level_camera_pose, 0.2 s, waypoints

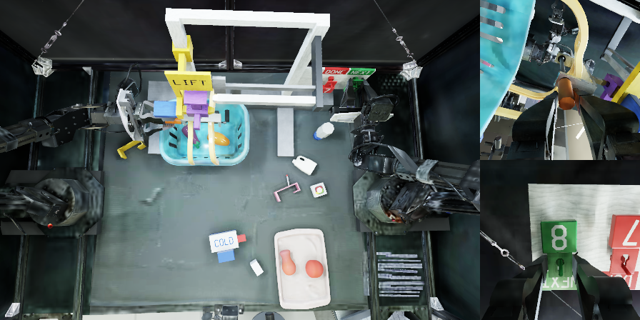R 335 725 305, 0 8 100, -100 1 0, 25. L -154 692 194, 100 1 -1, 2 -92 40, 16. Camera 899, 3 99 14, 100 -3 0
R584681326500508600400501500025 L461673298600501499502408540016

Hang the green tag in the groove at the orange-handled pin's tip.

R584680322501508600400501501000 L461673298600501499502408540000
